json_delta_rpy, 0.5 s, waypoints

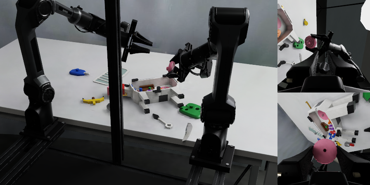R 273 -106 156, 34 72 -61, -88 1 -48, 57. L 260 -14 239, 16 -95 -27, 0 -27 96, 23. Camera -943 -322 740, 84 24 -49, 27 -96 0

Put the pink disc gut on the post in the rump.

{"right": {"position": {"x": -8.4, "y": 23.4, "z": 43.0}, "rotation": {"roll": 14.0, "pitch": 5.1, "yaw": -1.1}, "grip": 0.15}, "left": {"position": {"x": -0.3, "y": -0.1, "z": 0.1}, "rotation": {"roll": -0.1, "pitch": 0.0, "yaw": 0.0}, "grip": 0.24}}
